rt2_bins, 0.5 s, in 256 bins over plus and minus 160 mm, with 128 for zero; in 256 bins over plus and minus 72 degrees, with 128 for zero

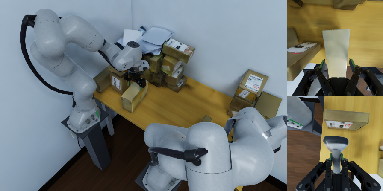R 251 -521 150, -3 36 -93, 99 12 2, 32. L 289 143 138, 1 1 -100, 11 -99 -1, 88. Camera -408 -445 1113, 52 39 -76, 60 -80 0

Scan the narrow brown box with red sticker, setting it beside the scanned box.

0 128 128 128 128 128 128 254 128 128 116 128 128 128 0
